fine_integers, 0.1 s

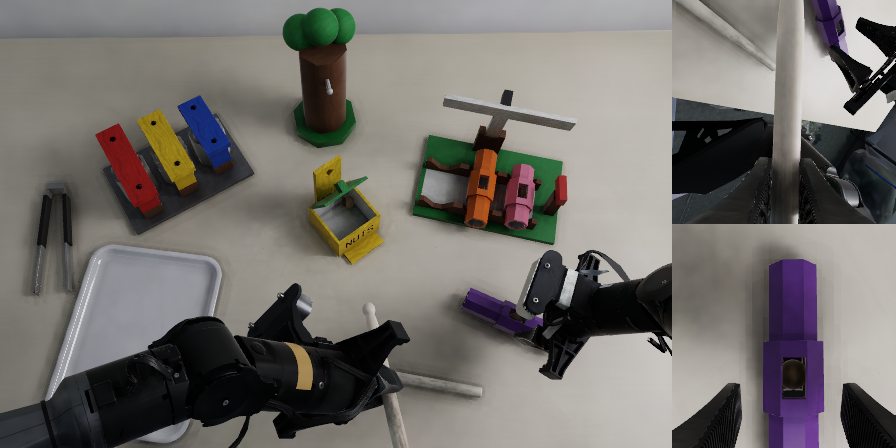R 224 -259 58, 18 37 -91, 90 -44 0, 53. L 109 -45 216, 7 -65 -76, 44 -66 61, 14. Camera -2 1 856, 41 0 -91, 0 -100 0
22356,-25943,5843,-24330,-15169,-5234,5308,10854,-4519,21609,23643,5837,-1181,1362

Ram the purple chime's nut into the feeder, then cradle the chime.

22804,-25413,4303,-24383,-15280,-5183,5352,10850,-4539,21628,23635,5841,-1190,0
